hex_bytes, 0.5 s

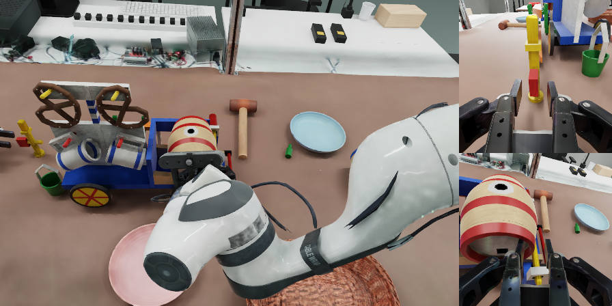R 17 565 452, 17 45 87, 96 -26 -6, 29. L -559 681 593, 97 19 12, 11 4 -99, 30. Camera 745, 8 75 66, 99 -10 0

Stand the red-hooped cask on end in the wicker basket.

7FD8057F68067FF803AA2AE27E27C07B164C7EDA70
